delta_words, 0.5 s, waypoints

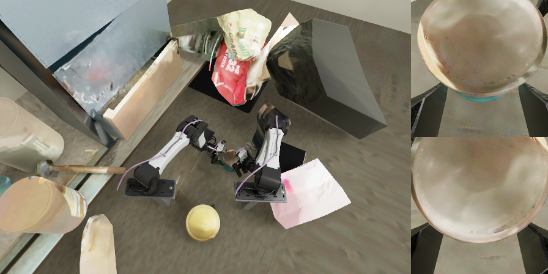R 189 1172 417, -58 64 51, 67 2 74, 83. L 108 1175 465, 87 37 -32, -34 -1 -94, 83. Camera 1234, -1 89 46, 100 1 0

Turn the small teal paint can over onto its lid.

R left 26 up 37 away 17 tipaway 4 ccw 2 tipleft 10 close 1 L left 6 up 38 near 14 tipnear 10 cw 4 tipright 5 close 1
